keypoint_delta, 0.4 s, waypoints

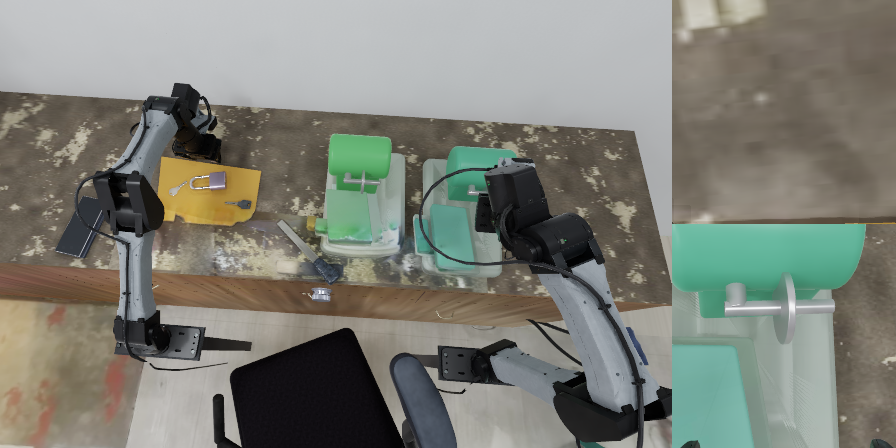R 323 650 274, 26 77 58, 96 -21 -16, 50. L -380 921 539, 3 100 7, 99 -2 -16, 70. Camera 950, 0 94 34, 100 0 0

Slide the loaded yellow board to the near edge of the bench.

R477506493496493511504499500 L499504506503500510494497512
